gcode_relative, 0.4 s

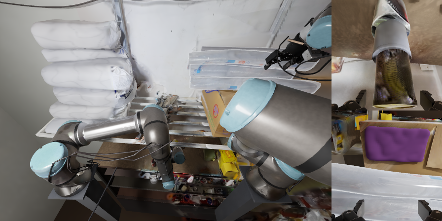R 374 -526 982, 48 -1 -88, 1 100 -1, 87. L 443 -64 253, 81 5 -59, -7 100 0, 88. Camera -254 2 1236, 76 2 -65, 2 -100 -1

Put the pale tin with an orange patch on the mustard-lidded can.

T2 G91 G1 X-59.3 Y10.9 Z43.7 A0.0 B0.0 C0.0 S87.3
